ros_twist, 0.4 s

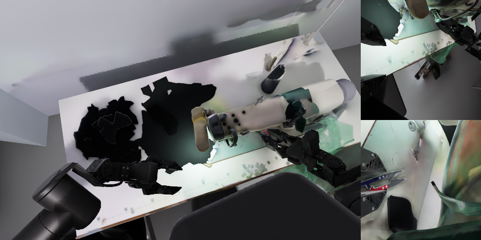R 259 -349 16, 73 31 -61, 39 -92 1, 32. L 197 43 137, -27 -72 -64, -94 35 -1, 51. Camera 157 47 823, 31 -10 -95, -30 -95 0

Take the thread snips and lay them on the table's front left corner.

right_twist: {linear: {x: -0.021, y: 0.032, z: 0.001}, angular: {x: 0.01, y: 0.00, z: 0.00}}
right_gripper: {position: 0.021}
left_twist: {linear: {x: 0.000, y: 0.000, z: 0.000}, angular: {x: 0.00, y: 0.00, z: 0.00}}
left_gripper: {position: 0.052}
